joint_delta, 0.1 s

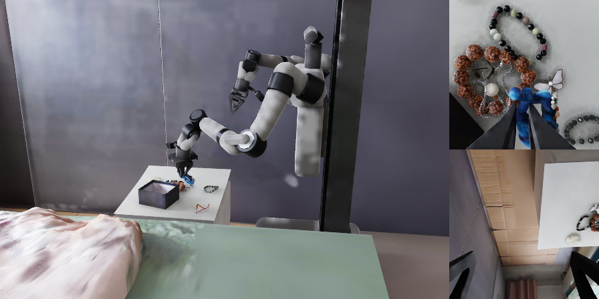R joints 51 98 99 -141 16 -51 -86, 304 -191 271, 31 3 -95, 0 100 3, 90. L joints -25 23 -39 -106 -23 85 -60, 476 88 66, 12 -19 -97, -76 -65 4, 11. Camera 35 1853 833, 14 -93 -34, -99 -15 0

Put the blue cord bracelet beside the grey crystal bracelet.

R500500500500500500500499 L482524485500526535477495
